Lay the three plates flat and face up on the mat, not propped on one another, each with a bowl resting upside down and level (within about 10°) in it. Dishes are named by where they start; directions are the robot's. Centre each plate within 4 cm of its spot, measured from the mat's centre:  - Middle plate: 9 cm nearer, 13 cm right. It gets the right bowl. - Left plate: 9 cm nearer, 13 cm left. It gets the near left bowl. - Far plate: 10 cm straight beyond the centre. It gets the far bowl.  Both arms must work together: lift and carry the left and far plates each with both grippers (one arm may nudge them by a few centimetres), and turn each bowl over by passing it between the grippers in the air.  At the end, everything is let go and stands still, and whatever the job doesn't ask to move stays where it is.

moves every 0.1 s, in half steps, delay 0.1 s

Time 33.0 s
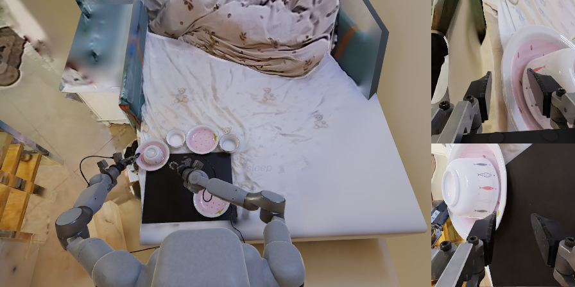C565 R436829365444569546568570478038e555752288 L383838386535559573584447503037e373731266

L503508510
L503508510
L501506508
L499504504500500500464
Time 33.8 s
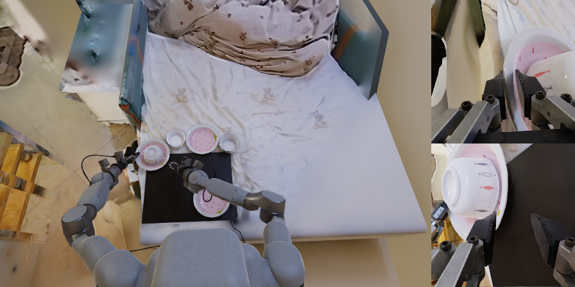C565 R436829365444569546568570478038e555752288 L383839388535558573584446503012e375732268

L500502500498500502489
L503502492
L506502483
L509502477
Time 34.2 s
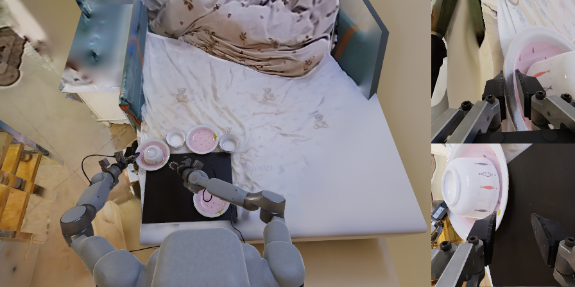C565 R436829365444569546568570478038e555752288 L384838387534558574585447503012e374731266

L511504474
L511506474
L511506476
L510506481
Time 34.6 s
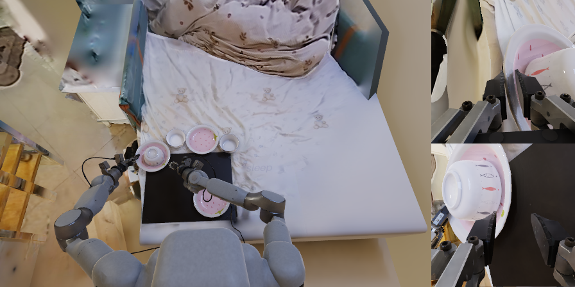C565 R436829365444569546568570478038e555752288 L384838383534558574585447503011e371730263

L510506483
L508506483
L510506481
L508506485
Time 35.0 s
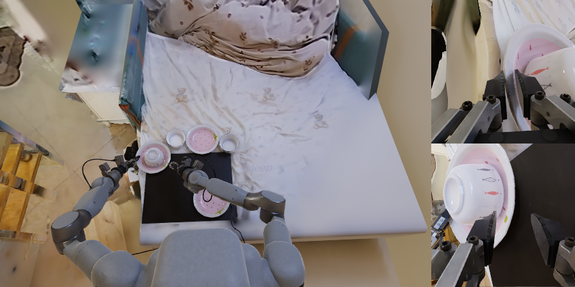C565 R436829365444569546568570478038e555752288 L385838381534558574585447503011e370729262

L507506489
L505506491
L505506493
L503506494
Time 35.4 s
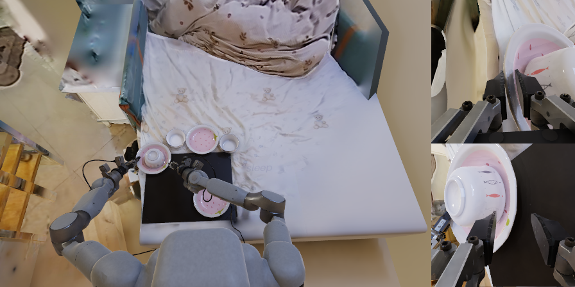C565 R436829365444569546568570478038e555752288 L385838381534559574585447503011e369729261

L503506496
L503506496
L503506496
L503504496
L503504496
L503504496
L503504496
L503504496
L503504496
L503504496
L501504496
L502504498
L502504498
L502504498
L502504498
L502504498
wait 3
R491510509498500502500
R482522516499500504500
R477530525
R481530523501500504500
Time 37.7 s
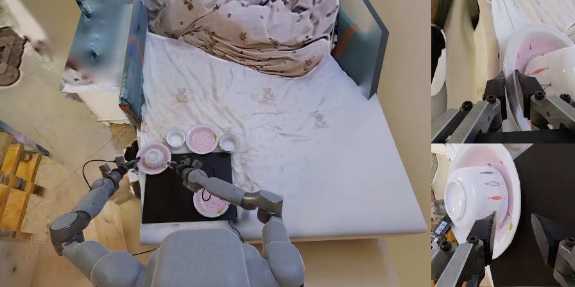C565 R433832367443568546567571478038e551753288 L386838380534559573585447503011e369729261

R485526522
R492524517
R493514509
R493508509498500502500
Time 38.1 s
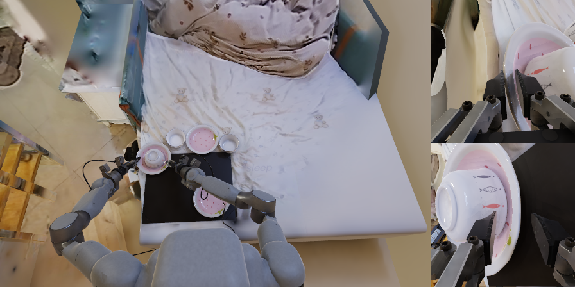C565 R430836371442567546566572478038e545753289 L386838380534559573585447503011e369729261

R491508509
R491508511
R491508509
R493508509
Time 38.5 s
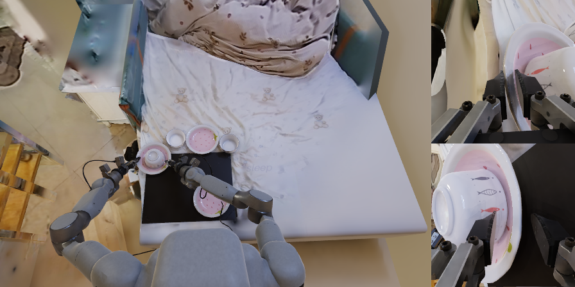C565 R429838372441567545565573478038e542753289 L386838380534559573585447503011e369729261

R493508509500500502500
R495504505
R498502502500500500463e497492510
R498500500500500500463e499490510
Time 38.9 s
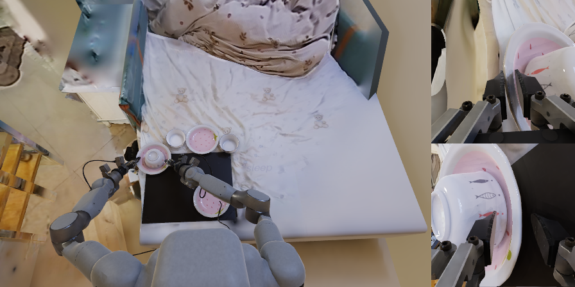C565 R428839373440566545564573477027e541753289 L386838380534559573585447503011e369729261

R498498502502500500474
R498498502502500502492
R498498502500500500492
R498496502500500500492
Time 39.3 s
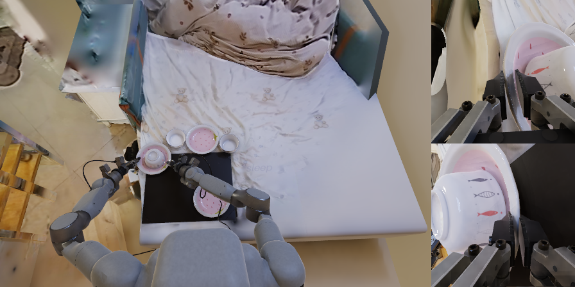C565 R428840373440566545565573478009e541752290 L386839380534559573585447503012e369729261

R498496502
R498498502
R498496502
R498496502
R498496502
R498498502
R498498502
R498498502
R498498502
R498488500 L502488500
R499480496 L502480498
R504454483504502499492 L506454483506500497490
R507428475508502501492 L509430475509500495490
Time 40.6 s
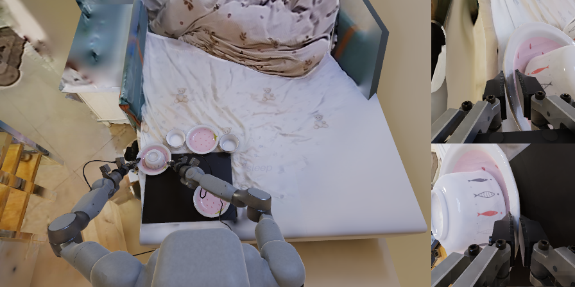C565 R430838371442568545566572478009e545752290 L387837377535559573585447503012e367726258

R506430457510500501492 L511434458511500494490
R513446446510500501492 L518450449511500494490
R511466446506500501492 L514468452508498497490
R511476446 L516478452
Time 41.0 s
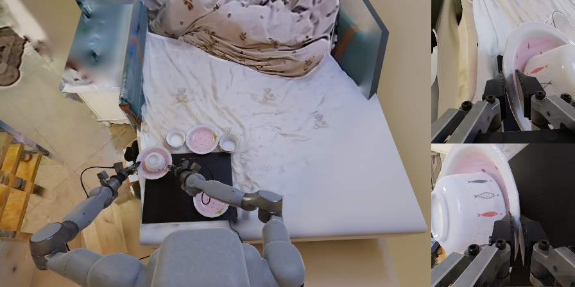C565 R433829361443566549567572481009e555752288 L391829367536555575583445500012e360720249

R513480442504500501492 L517482447504498497490
R515484429 L518488437e484484452
R506486457e523514475 L509488462e491492465
R507484459500498502492e521514473 L509486464504498497490
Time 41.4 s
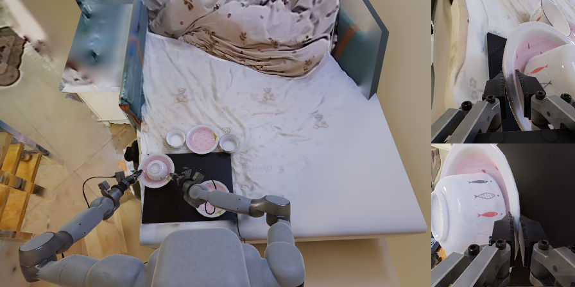C565 R437829348443567549568571482009e564754283 L395829354537555575583444500012e357716241

R512480450 L513480458
R515484433502500502492 L518486441501500496490
R506488457 L509488464
R506486457500500502493 L510486466
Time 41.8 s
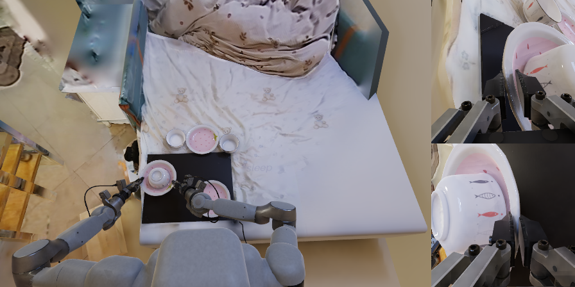C565 R440828338444567548568571482009e568756278 L398829344538555575582443500012e356713237

R514484450502502500493 L515482458506498497490
R517488431e529514460 L520488439
R506490455e518512467 L509490462
R507496459 L510494468
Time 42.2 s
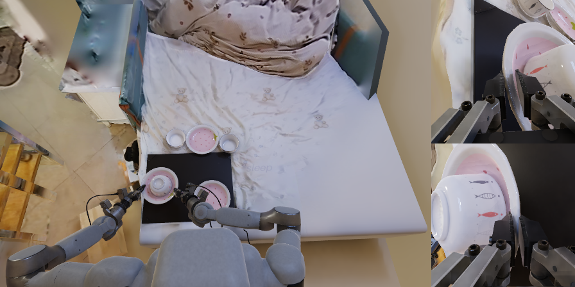C565 R444828327445568548570569481009e573757273 L402830333538554575582442501012e355711233

R512498454 L515496462
R516506437 L519506445e501502476
R511514448 L512516456e503514477
R504516467e505514463 L507518475
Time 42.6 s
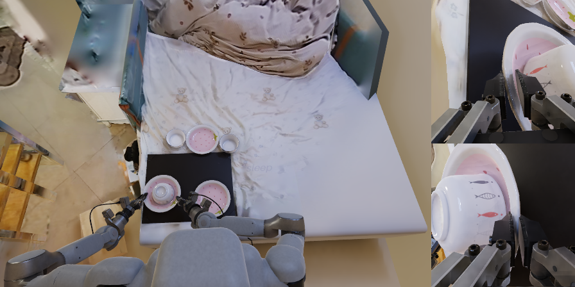C565 R448831317445568549569570481009e576759268 L405833323538554575582442500012e355712231

R501516480e501516464 L504516487
R500510484 L501510494
R498506488 L500506498
R497502492 L500502502
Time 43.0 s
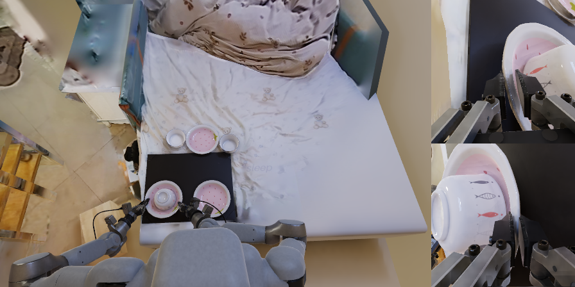C565 R450836312445568549569570481009e577760263 L407838318538554575581442500012e356715229

R496498497 L497496506
R494496499 L497496508
R494496501 L495496511
R494500499e496508482 L497500508
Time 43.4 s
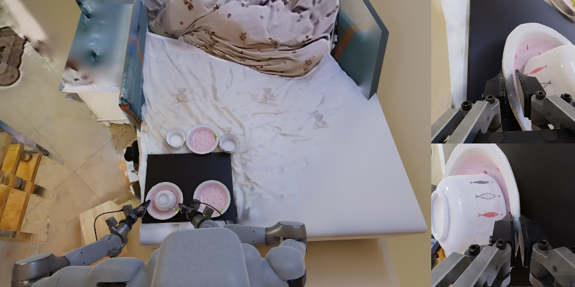C565 R450838311445568549569570481009e577761261 L408839317538554575581442500012e356716229

R492500501e495510480 L495500509
R492502499 L495502509e505512489
R492500499 L495500509e504510487
R492496501 L495500509
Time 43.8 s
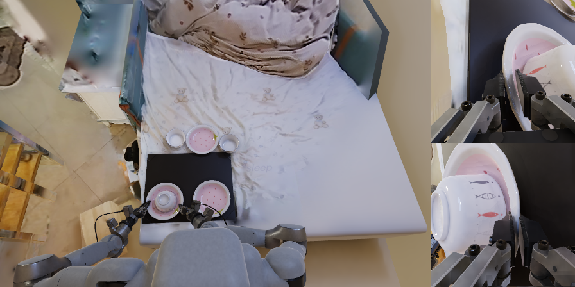C565 R450839311445567550569570482009e577762259 L408840317538553576581442499012e357718228

R492496501 L495498509
R492496501 L495498509
R492496501 L495498509
R492496501 L495498509
R492494501 L495498509
R492494501 L495498509
R492494501 L495498509
R492494501 L495498509
R492494501 L495498509
R492494501 L495498509
R492496501 L495498509
R492496501 L495498509
R494494499500500500529 L495498507500498498525
R494494499500500500529 L495498507500498498525
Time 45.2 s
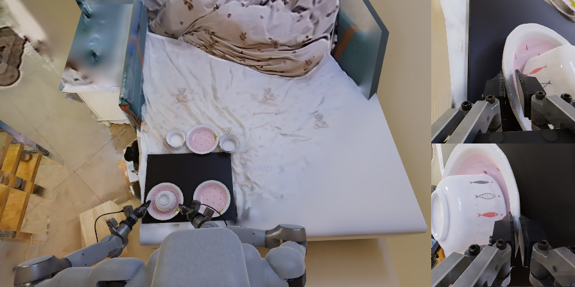C565 R450839311445567550569570482012e577762259 L408840316539553575581441499015e357718228

R499488496500498500524 L489490506502498500521
R507486493500500500508 L475480511504496501506
R518474485 L470470500504496501500
R525466479 L468464490504496501500
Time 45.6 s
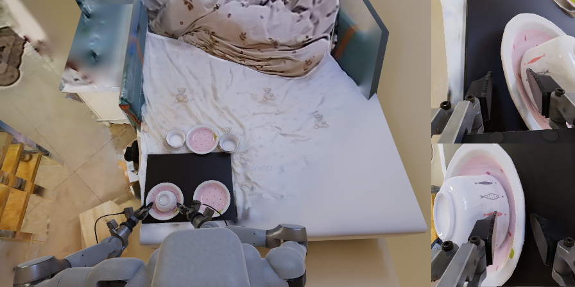C565 R452836311445567550569570482036e580760259 L409840313540553574580440500036e356716227

R543456488499498496500 L474450487504498497508
R553448501501496494500e553474489 L483438490503500494508
R562440538505494489500e555466501 L501422508502504486511
R569442562502496488500 L519414524499506480507e489450489
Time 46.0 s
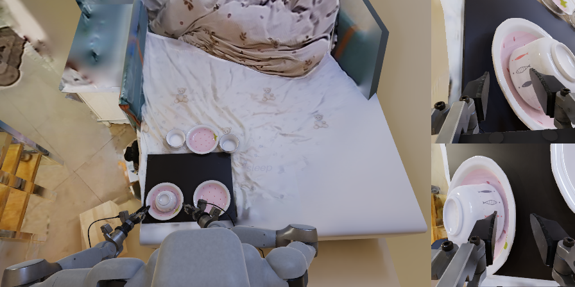C565 R463828311448570549574566484036e589755260 L409831307545552572576435499044e354708225

R574448589504496485500 L538406547501508476510e491462493
R578454605508496483500 L550402560500510472507
R581466610508496481500 L561410569500510470510
R583474610506494481500e525466521 L565416578502510469507
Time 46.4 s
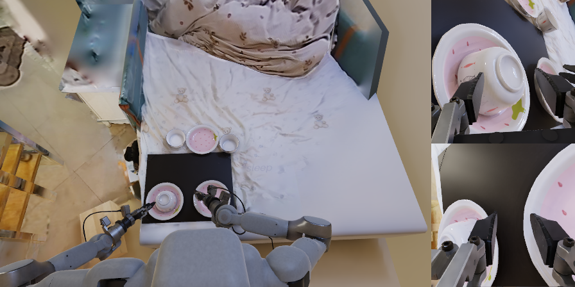C565 R478820330455575549581557488036e597746265 L421816312561545565561421497055e353704225

R588482614505496479505e520472516 L575432579502510469510
R592488615505498479505 L579444582502510469507
R590490615505496479505 L582452584500508468510
R592492617507496479500 L580456586500508468507
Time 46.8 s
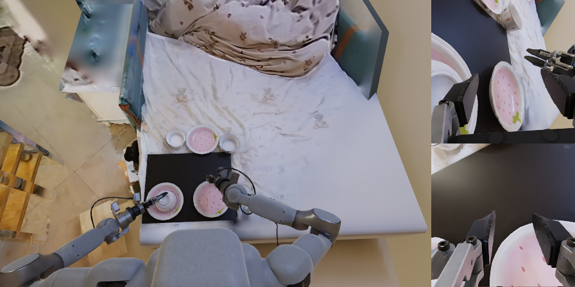C565 R495817351464579549589545493041e600740269 L441807322577531556540409495066e356714229

R592492615507498479500e501482522 L580458586500508470508e538590525
R591494613505498479500e497488521 L580458588500508470505e546594530
R591500613504498481500 L578460587500508470500
R591506613505496479500 L578464585500508470500
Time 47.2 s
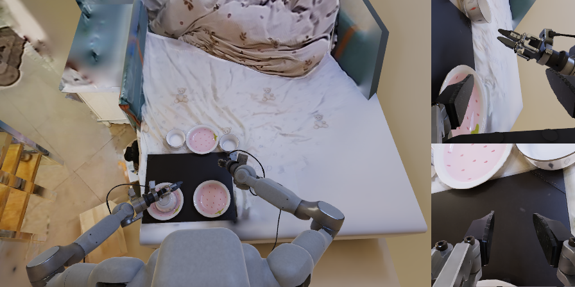C565 R512816373473582551595532498042e600736275 L462801333587514547517402497073e365731236

R591518609505496479500 L576468587500508470500
R586526604503496479500 L577474583498508470500
R576530587502498482500 L560480575499504476500
R564526572502500486500 L547484566499502480500
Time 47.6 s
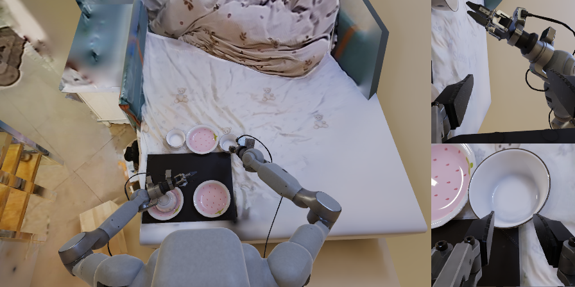C565 R528820393483583553598519502042e597733283 L481797344592496539495400500073e377745247

R542520545501500490500 L523490551500500488500
R530514526501500494500 L509490541503498494500
R511508511 L490492532e501490526
R504506501 L485490526e493486521
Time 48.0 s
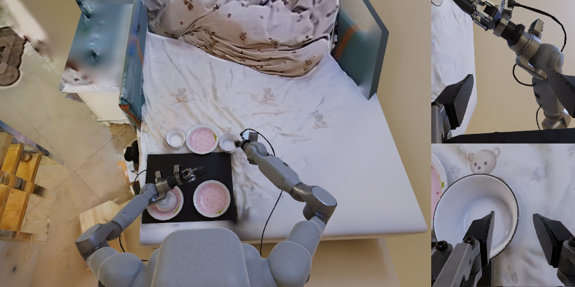C565 R534823400486583554599515502042e594732286 L487797348593490536489401501073e384750254

L483492522
L481490523
L483488522502494500500
L483488522502494500500
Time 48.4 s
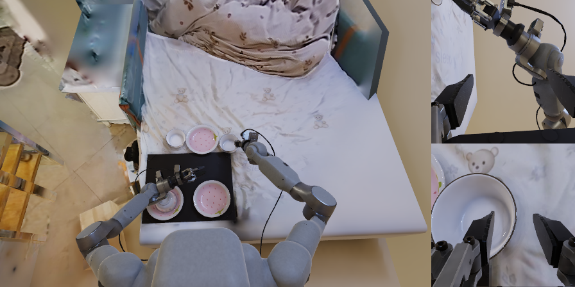C565 R534823400486583554599515502042e594732286 L487797348593490536489401501073e384749255

L483488522504494499500
L483488522504494499500
L483490522
L483490520
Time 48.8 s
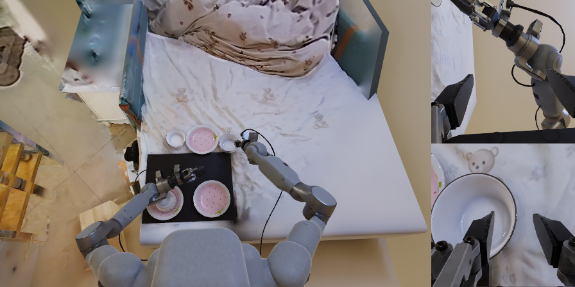C565 R534823400486583554599515502042e593732287 L487797349593490537489401501073e384749255

L483490520
L484490520
L485490522
R499512504 L483488522
R497524508 L483488522
R497536510 L484488520
R499536510 L484488520
R501534506 L483488522
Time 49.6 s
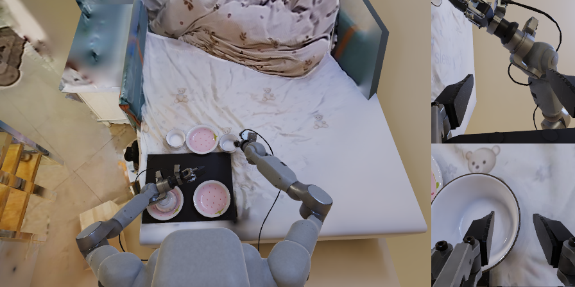C565 R532828402486583554599515503042e590734288 L487797348593490536489401501073e384749255

R501528504 L483490522
R502524502 L483490522
R502520502e491496511 L483490522
R502518502e493494511 L483490522
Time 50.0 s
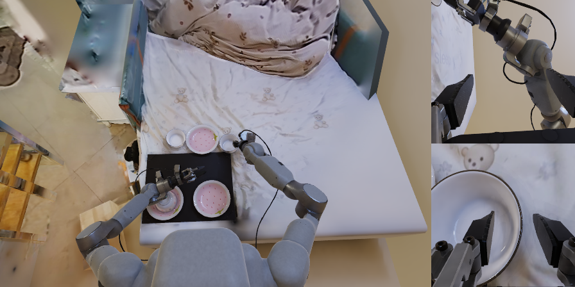C565 R532832403486583554599515502042e588735290 L487797348593490537489401501073e384749255

R501512504 L483488522
R499510504 L486490518
R499512504 L491494511
R501508504 L493494509
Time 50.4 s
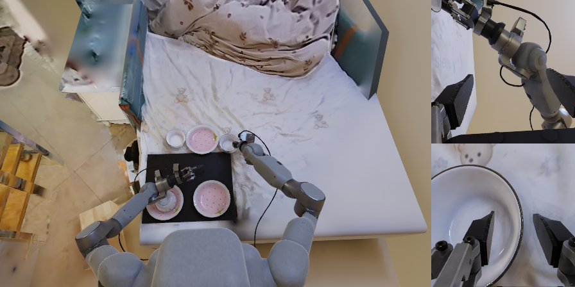C565 R532835404486583554599515503042e586735291 L486796350592490538489401500073e384749256

R502504502500500500460 L493494509
R502502500500500500460 L493494509
R502502500500500500469 L493494509
R502502500500500498489 L493494509
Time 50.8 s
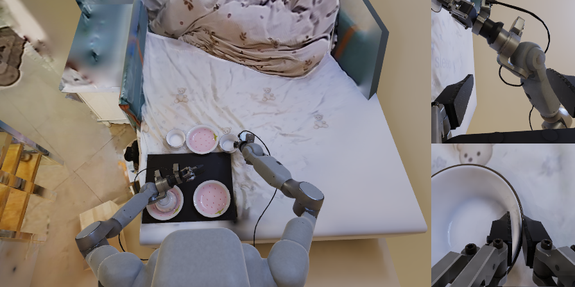C565 R532835404486583554599515503007e586735291 L486796350592490538489401500073e384749256

R502500500500500500495 L493494509
R502500500500500500494 L495496507
R502500500500500500495
hold
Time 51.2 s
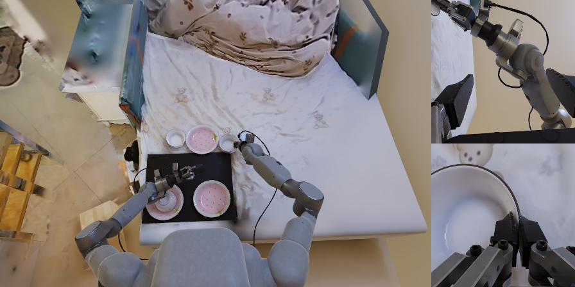C565 R532835404486583554599514503007e586735291 L485795351592489538489401500073e384749256

hold
R502492500 L502500500
R502484500 L504500499
R500466498501500506494 L510500499
R496450497500500512495 L516498500e496488517
R492436489501500524495 L524496499e497488521
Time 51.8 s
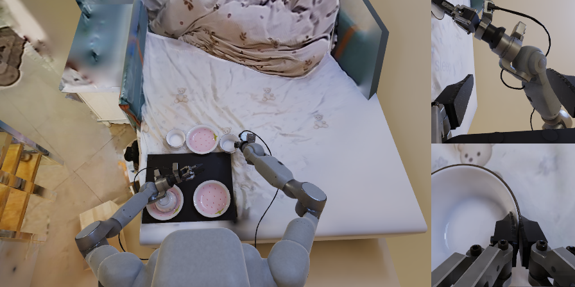C565 R532829402482583553598520503007e591733288 L486795352591489539488401499073e384748257

R485426482502500532494 L528498494
R487436463500502542494 L528500494
R481446450499500553495 L530498496
R484460442499500555495 L532496496
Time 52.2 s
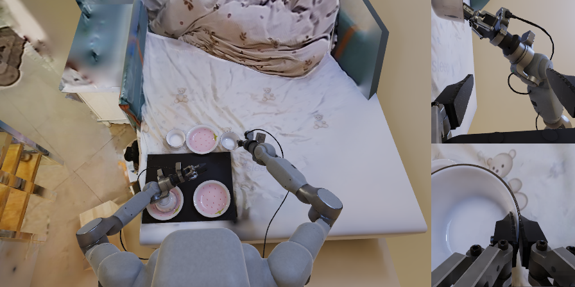C565 R530818397460575553589546502007e600730280 L490795352592490539489401499073e384747259

R490468437499502555494 L532496496e504496516
R485476431499502557495 L532496498e504494518
R486482427499502557495 L532498496
R488486425497502555495 L532498496
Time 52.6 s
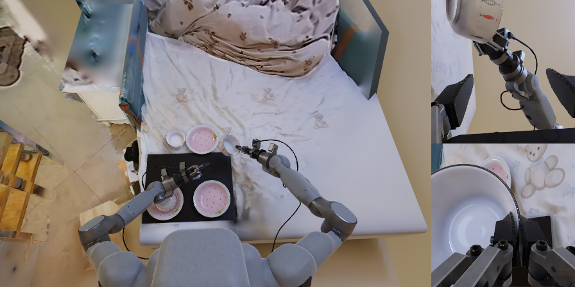C565 R526812383434553554564577502007e608731268 L495794352591490539489401499073e386747261

R492486426497502555494 L530498496
R493484430497502555495 L530496496
R493488428497502555495 L530496496
R493488430497502555495e481546460 L530496496
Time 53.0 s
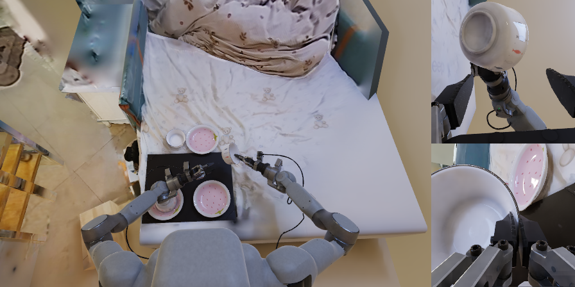C565 R524807369419523554528596501007e609736260 L500794352592490539489401499073e387748262

R491490431497502553495e473550463 L530496498e508498515
R497492444498504545495 L526498497e506498515
R496494454497502537495 L524498495
R498494472497502525495 L518500496
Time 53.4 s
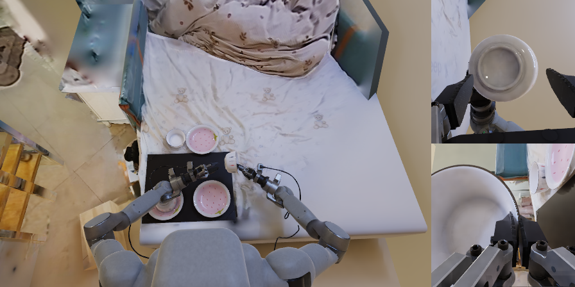C565 R522805357416497554496600500007e605743255 L504793352592490539489401499073e389748264

R500496484498502514495 L512498496
R501496492499500508495 L508500497
L506500497
L506500497
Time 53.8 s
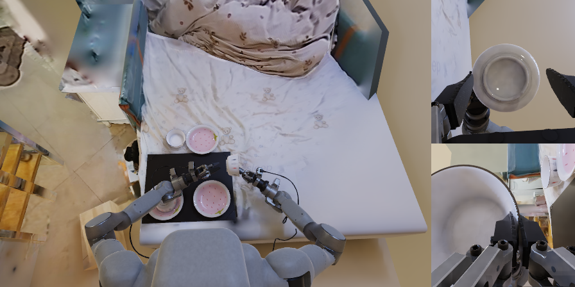C565 R522805355416492554490599499007e603746254 L505793352592489539489401499073e389749264

R498496500 L504500497
R498496500 L504500497
L504500497
L504500497
L504500497
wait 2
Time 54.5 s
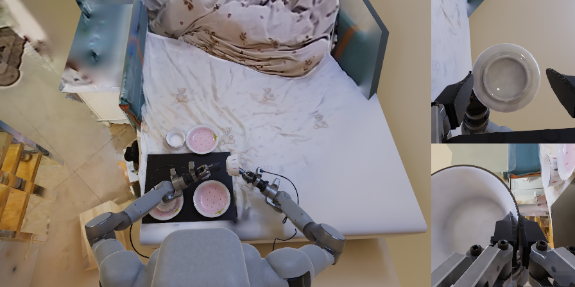C565 R522805355416492554489599499007e603746254 L506793352592489539489401500073e389749264

hold
L510500497500502502500
L521500493
L528498494
L526498495500502502500
L520500495
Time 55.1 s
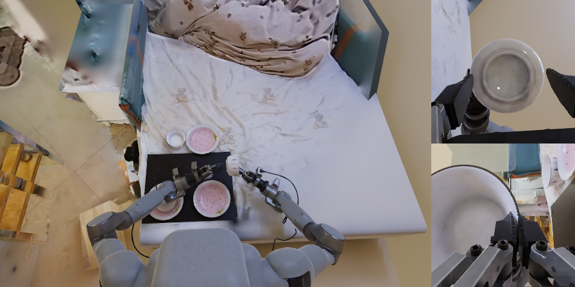C565 R522805355416492554489599499007e603746254 L511793351592491538490400500073e391749265

L516498498
L516498498
L514498498
L512498498
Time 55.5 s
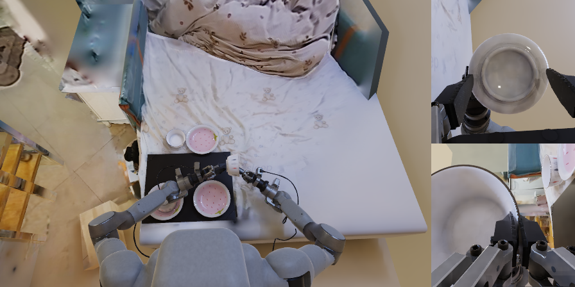C565 R522805355416492554489599499007e603746254 L513793351592491537491400500073e392750265

L512500498
L508500499498500500460
L504500499498500500460
L500500500500502500460
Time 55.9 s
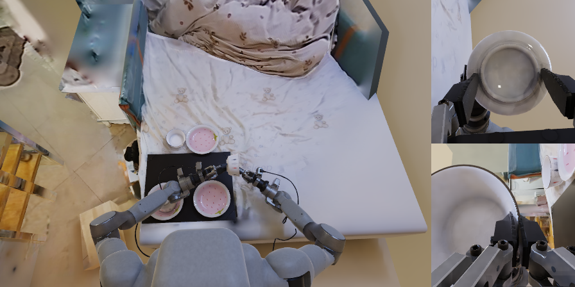C565 R523804355417491555489599499007e603746254 L515793351592492538491400500059e392750266

L502500498500502500460
L502500498500500500460
L502500498500500500460
hold
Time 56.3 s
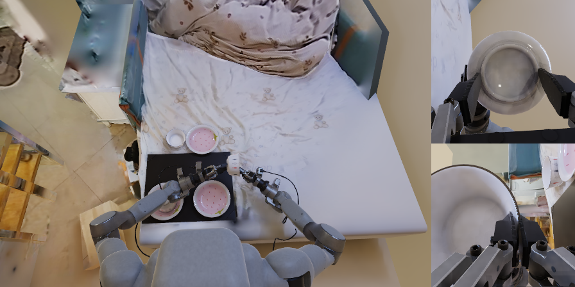C565 R523804355417491555489599499007e603746254 L515793351592492537491400500059e392750266

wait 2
R500500498500500500540
R500500498500500500540
R510502497500500500540 L496500499500500502490
R520506497500502498521 L492500497501500504490
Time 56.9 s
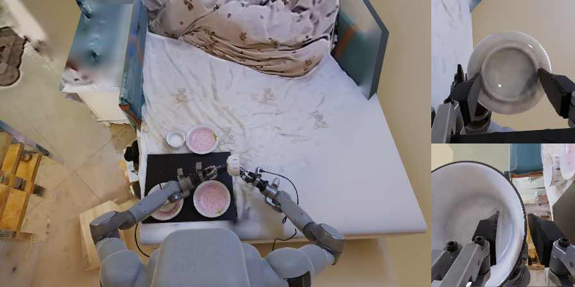C565 R522803354416490554488599500048e603745254 L515793350593493537492400501059e391749265

R539512493500502498507 L483506492502502514490
R555512487e516482502 L478510487503502522490
R558522494497502490500e521476505 L473512479504502534490
R554526509498502482500 L476516471504504544490
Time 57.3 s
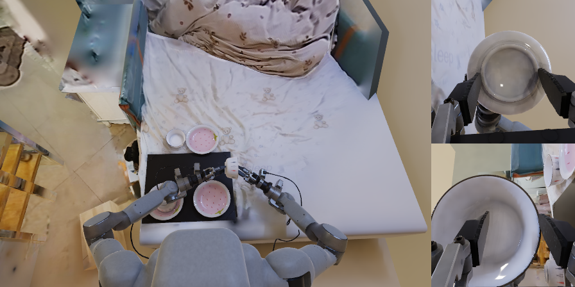C565 R529806352416493553490600499052e605743254 L511798348593508536508400500059e385745264

R529526539500502472493 L479512464505506550490
R507532556501502464493 L485506464507506552490
R478528582504500457491 L487506461507506552490e466468490
R460530596503500449494 L487508459505506552490e479478495
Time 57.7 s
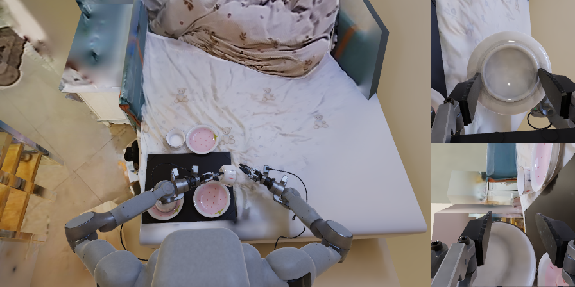C565 R530813361417514554516599499045e606740258 L506805340584543534547412497059e376737263

R449526605503500447493 L487508463505504550490
R445524604503500449495 L487508465505506550490
R445528604503500449500 L487512463505506552490
R447528604503500447500 L489512463505506552490
